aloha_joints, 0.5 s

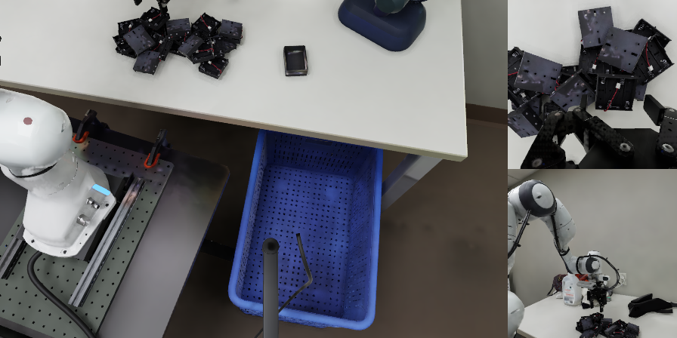R joints 2 8 -1 -133 -4 137 14, 494 3 105, -9 -4 -99, 18 98 -6, 78. Camera -152 -481 831, 37 12 -92, 30 -95 0
[0.040, 0.145, -0.021, -2.328, -0.071, 2.390, 0.237, 0.88]

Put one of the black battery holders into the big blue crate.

[0.051, 0.199, -0.023, -2.355, -0.085, 2.493, 0.317, 0.88]
